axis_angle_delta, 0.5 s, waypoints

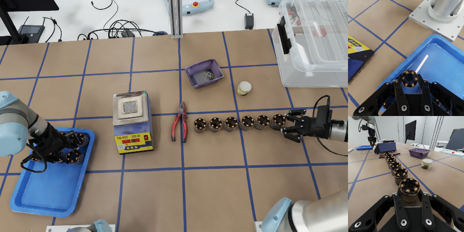R 478 -398 20, 38 80 -47, 90 -43 0, 49. L 366 424 50, -29 -23 -93, -61 79 0, 51. Camera 179 -8 793, 41 4 -91, -3 -100 -6

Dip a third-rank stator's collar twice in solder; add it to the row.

right position: -0.1 -0.1 0.9; rotation: 1.00 0.02 0.08 0.3; gripper: 7.3
left position: 0.0 0.0 1.8; rotation: 0.98 0.05 -0.18 0.1; gripper: 1.1
